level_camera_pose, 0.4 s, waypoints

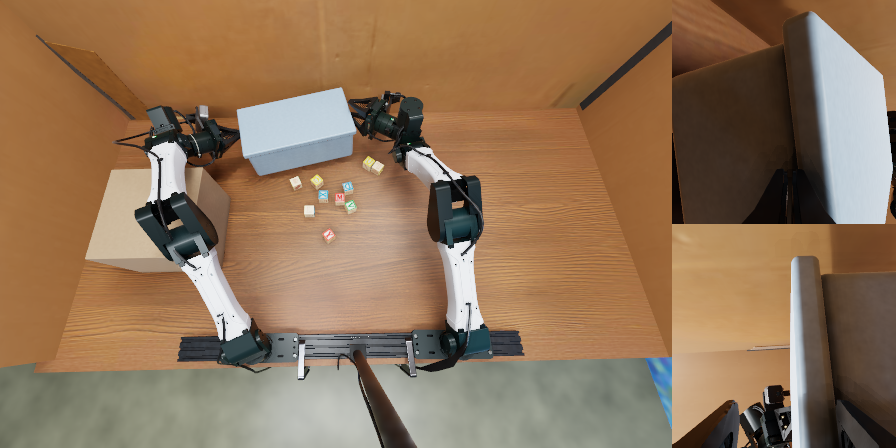R 37 633 582, -85 4 53, 1 100 -6, 44. L -305 657 520, 70 41 58, 50 -87 2, 2. Camera 788, -2 94 33, 100 2 0
R509658396415504553501600494044 L424664380570541558550413502002

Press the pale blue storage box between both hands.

R509651395414500551500600501044 L424654380570539560551414496003
